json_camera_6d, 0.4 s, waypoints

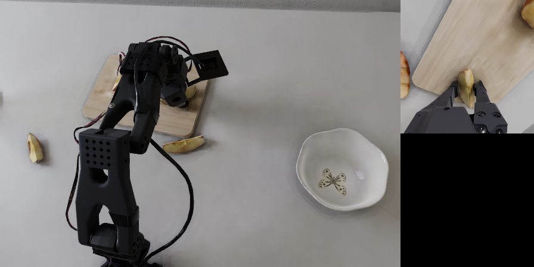R -39 -70 566, 19 28 94, -35 -88 33, 21. Camera 488, -13 -45 -88
{"arm": {"position": [-0.039, -0.070, 0.566], "rotation": [-0.917, 0.394, 0.066, -0.353, -0.876, 0.329], "gripper": 0.021}}

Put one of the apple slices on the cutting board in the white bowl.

{"arm": {"position": [-0.037, -0.083, 0.523], "rotation": [-0.903, 0.422, 0.076, -0.382, -0.872, 0.307], "gripper": 0.018}}
